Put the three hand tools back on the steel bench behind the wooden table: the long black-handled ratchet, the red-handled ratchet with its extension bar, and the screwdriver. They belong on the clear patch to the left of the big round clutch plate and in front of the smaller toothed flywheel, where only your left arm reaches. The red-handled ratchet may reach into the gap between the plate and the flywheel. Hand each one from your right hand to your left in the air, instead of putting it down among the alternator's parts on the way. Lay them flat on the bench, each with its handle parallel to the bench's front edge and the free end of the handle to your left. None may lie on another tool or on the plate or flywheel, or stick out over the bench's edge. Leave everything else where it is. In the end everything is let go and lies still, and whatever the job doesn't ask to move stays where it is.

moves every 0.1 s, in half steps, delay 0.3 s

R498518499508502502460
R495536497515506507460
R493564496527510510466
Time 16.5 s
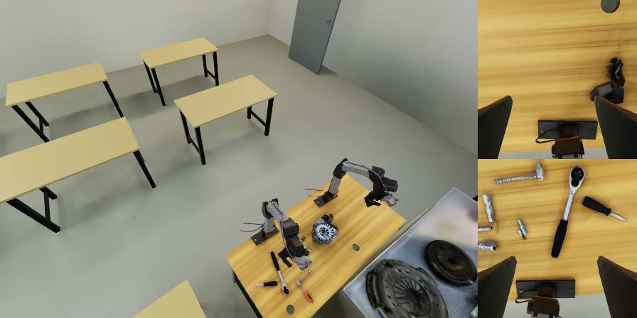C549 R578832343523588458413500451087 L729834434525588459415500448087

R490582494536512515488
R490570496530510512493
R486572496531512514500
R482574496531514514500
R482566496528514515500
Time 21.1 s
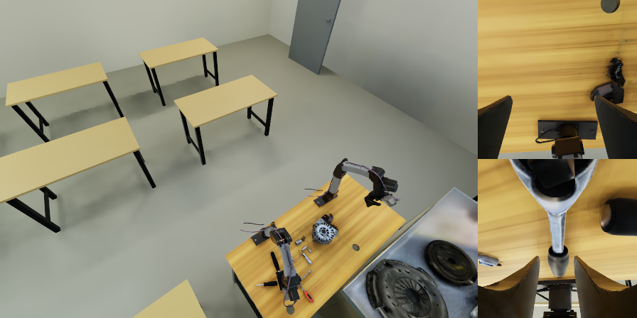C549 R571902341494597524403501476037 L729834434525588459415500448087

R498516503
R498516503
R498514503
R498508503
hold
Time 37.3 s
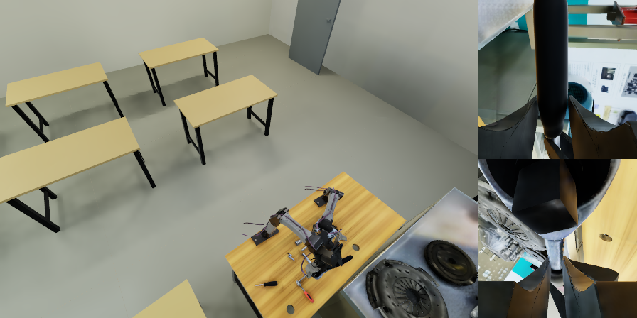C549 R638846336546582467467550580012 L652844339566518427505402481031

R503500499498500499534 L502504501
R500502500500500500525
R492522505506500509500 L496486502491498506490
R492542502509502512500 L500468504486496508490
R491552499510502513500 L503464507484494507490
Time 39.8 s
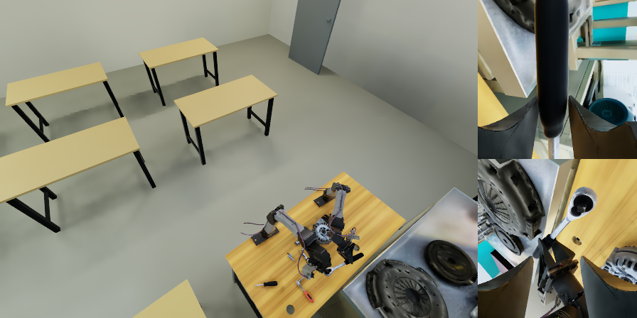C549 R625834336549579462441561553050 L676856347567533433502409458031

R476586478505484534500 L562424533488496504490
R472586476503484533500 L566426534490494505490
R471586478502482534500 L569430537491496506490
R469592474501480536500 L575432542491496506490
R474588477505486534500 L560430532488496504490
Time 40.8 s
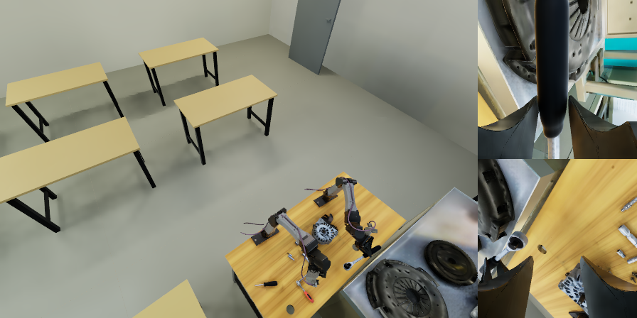C549 R622841331544582464422555530050 L704853356569542441509414449031

R468594480507482535500 L562436533489496503490
R467598477506478536500 L569438537491496504490
R469590481506484532500 L554436531489496503490
R469590481505482534500 L557434530487496502490
R467594482507482535500 L558434531486496503490
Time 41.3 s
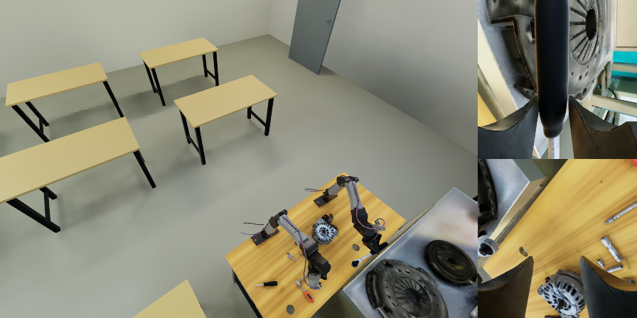C549 R620845329542583464415550516050 L718854361570547446513417445031

R463602480507478537500 L564434533488498504490
R466596484510484534500 L553430528486496501490
R467596485510482534500 L555426525484496499490
R464596485507480535500 L558424524484498499490
R464600482506478536500 L564424523485498502490
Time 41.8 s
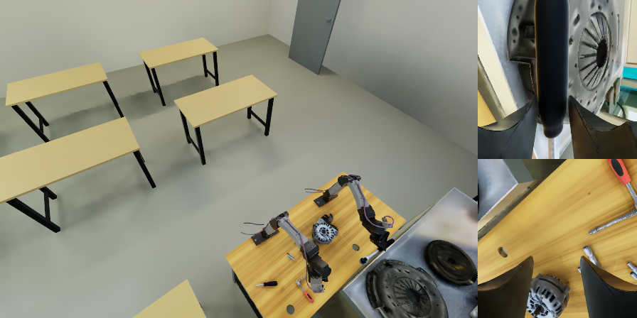C549 R619849326540584464410543502050 L733856367570553452519422441031

R465596488510484534500 L552420518484498499490
R461602490513482536500 L557416514480498497490
R460606489513480536500 L562418510480498497490
R458608488512478538500 L569424510482500498490
R462600493512484533500 L555426506482498498490
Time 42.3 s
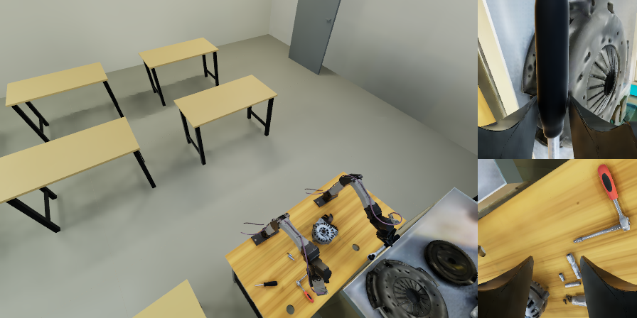C549 R618852323538585463408537488050 L747858374570557458524425438031

R462602493512482533500 L558440505487498499490
R459606494513480536500 L562454505490500501490
R456614494514478539500 L571462503490502501490
R459610498516482535500 L557458502488500500490
R459610498516482535500 L561454504488500500490
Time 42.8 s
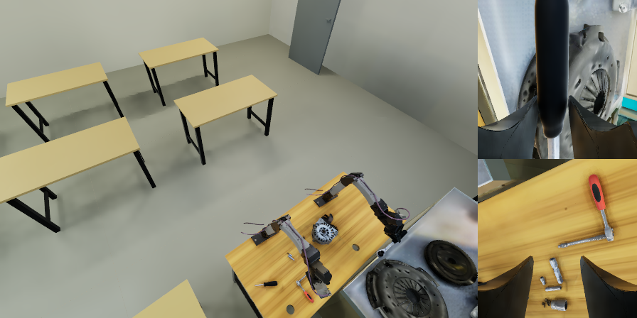C549 R616855321537586464408529475050 L759854379571558460528425440031

R457610497514480534500 L563450504487502499490
R454614495515476537500 L573448500487502499490
R455610501516482535500 L557450500488502497490
R457610502516482535500 L559454503488502497490
R457610502516480535500 L563456504487504499490
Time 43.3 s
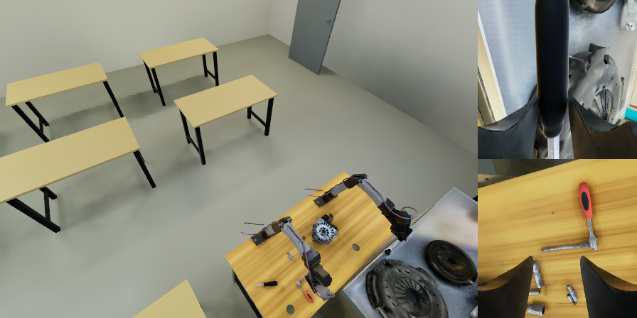C549 R615860318534587464410520462050 L773857384569562463533428439031

R455616501515476537500 L575456504487504499490
R456612503518482535500 L557454502486504496490
R455624505518484535500 L559454503488504497490
R458634503517484534500 L562454503488506497490
R458648503518484535500 L574452498483508497490
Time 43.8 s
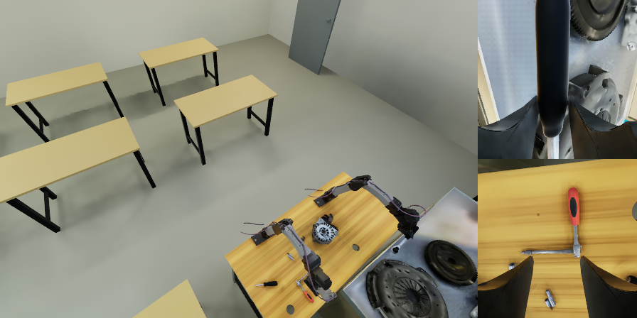C549 R614865315532588465415511449050 L787859389568565465537429440031

R456636511522488532500 L557454500486506496490
R457630516522492530500 L558458505486506496490
R462624516519498526500 L561458504488506497490
R463628517520500524500 L572456502486508496490
R462620524525502525500 L555454499484508495490
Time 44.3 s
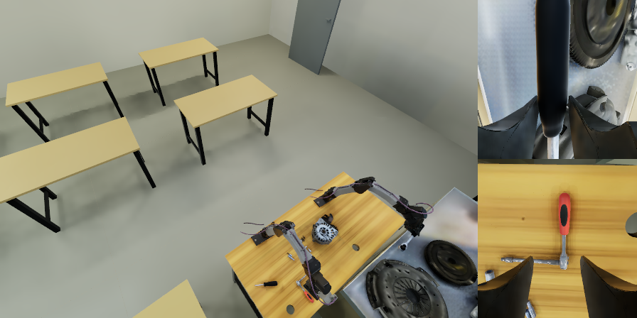C549 R613875312530589466419504441050 L801861394566567467540431440030

R460608527525502525500 L557458502485506493490
R460594527523502524500 L560462502486508496490
R460588527521502523500 L567462499486508496490
R460588527521502523500 L554462500486508496490
R460588527521502523500 L540472496486508492490
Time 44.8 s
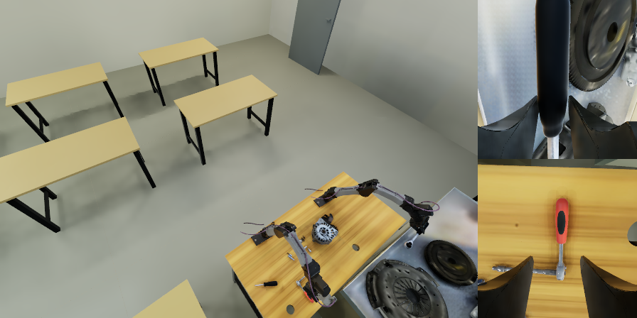C549 R614881311530589466420503440050 L814864398564569467542432440030

R460586527521502523500 L524474487485508491490
R460586527521502523500 L515472479486508492490
R465574523520500521500 L510480480487508494490
R469560521517500518500 L510484480489508495490
R471556520516500517500 L509480485489506495490
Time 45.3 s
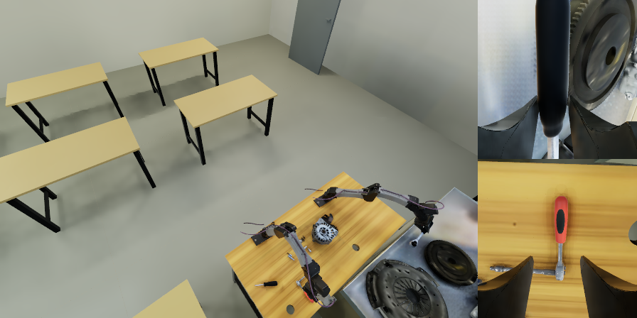C549 R613883311528590467420503440050 L824868401564569466543432441030

R471554520514502516500 L510474487487506494490
R471554520514502516500 L509468489487504494490
R473554521515502514500 L512462488486504492490
R473554521515502514500 L512464488486504492490
R473554521515502514500 L508462486486506492490
